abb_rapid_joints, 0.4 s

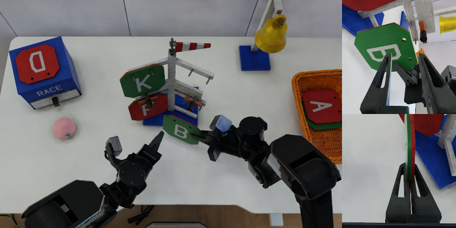R joints 27 129 -33 -70 38 -7, 344 -46 98, 37 86 -34, 89 -44 -14, 6. L joints -49 116 -22 -76 22 -80, 315 56 156, 85 -43 -29, 11 -39 91, 35. Camera 39 25 1035, 36 0 -93, -1 -100 0
T_ROB_R: MoveAbsJ [26.9,129.2,-32.9,-70.1,38.0,-6.6], vmax, fine, tool0;
T_ROB_R: g_MoveTo 5.9;
T_ROB_L: MoveAbsJ [-49.3,115.5,-21.6,-75.9,22.1,-80.2], vmax, fine, tool0;
T_ROB_L: g_MoveTo 35.0;

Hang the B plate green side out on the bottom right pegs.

T_ROB_R: MoveAbsJ [22.3,131.1,-40.2,-62.3,41.8,-10.3], vmax, fine, tool0;
T_ROB_R: g_MoveTo 0.0;
T_ROB_L: MoveAbsJ [-49.1,115.5,-21.6,-75.6,22.1,-80.2], vmax, fine, tool0;
T_ROB_L: g_MoveTo 36.4;
